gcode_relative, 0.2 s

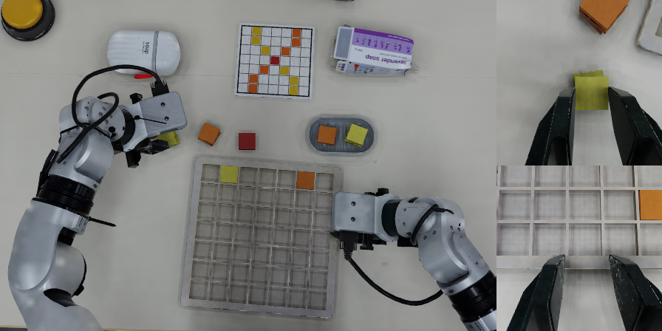R 214 -113 18, 5 61 -79, 100 -9 0, 34. L 341 146 25, 9 -42 -91, -97 -23 1, 24. Camera 141 3 864, 18 2 -98, -1 -100 -2

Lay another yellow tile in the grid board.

T1 G91 G1 X0.0 Y0.0 Z0.0 A0.0 B0.0 C0.0 S33.8
T2 G91 G1 X-17.1 Y-18.3 Z6.0 A-1.2 B0.9 C-3.6 S14.1
